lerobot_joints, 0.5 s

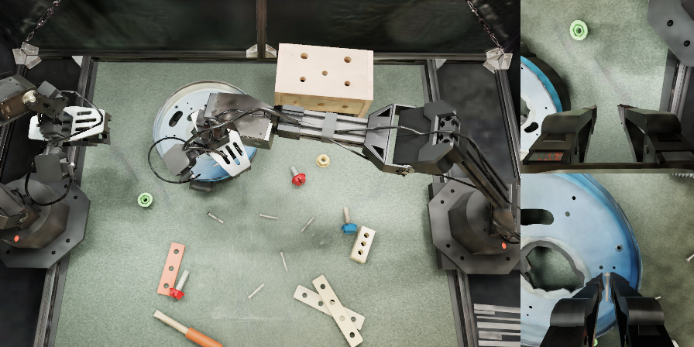R joints -13 44 -36 -2 82 -45, 129 69 78, 2 1 -100, -82 -57 -2, 5. L joints 51 -34 55 -7 62 145, 144 325 118, 1 -19 -98, -1 98 -19, 22. Camera -181 -7 887, 32 0 -95, 2 -100 0
{"right_j1.pos": -13.0, "right_j2.pos": 43.9, "right_j3.pos": -36.0, "right_j4.pos": -2.4, "right_j5.pos": 81.7, "right_j6.pos": -44.9, "right_grip.pos": 9, "left_j1.pos": 50.9, "left_j2.pos": -34.2, "left_j3.pos": 54.7, "left_j4.pos": -7.3, "left_j5.pos": 62.0, "left_j6.pos": 145.1, "left_grip.pos": 38}

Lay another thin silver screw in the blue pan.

{"right_j1.pos": -13.4, "right_j2.pos": 44.9, "right_j3.pos": -35.4, "right_j4.pos": -2.4, "right_j5.pos": 81.9, "right_j6.pos": -45.4, "right_grip.pos": 28, "left_j1.pos": 50.9, "left_j2.pos": -34.2, "left_j3.pos": 54.7, "left_j4.pos": -7.3, "left_j5.pos": 62.0, "left_j6.pos": 145.1, "left_grip.pos": 40}
